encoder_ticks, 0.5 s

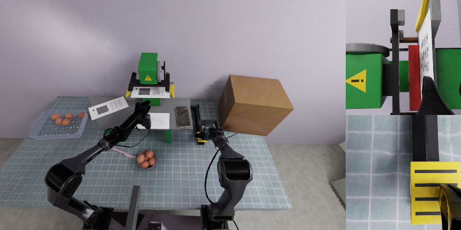R joints 0 98 -61 7 27 -6, 416 -288 85, 47 1 -88, 2 -100 0, 0. L joints -31 95 -71 3 -20 92, 475 53 305, 87 -49 -1, 0 1 -100, 32. Camera -69 -65 893, 63 -2 -78, 0 -100 3
2049,3169,1349,2123,2352,1984,0,1701,3131,1239,2085,1819,3096,32

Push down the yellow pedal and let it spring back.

2051,3209,1383,2142,2279,1965,0,1700,3131,1241,2084,1817,3097,33
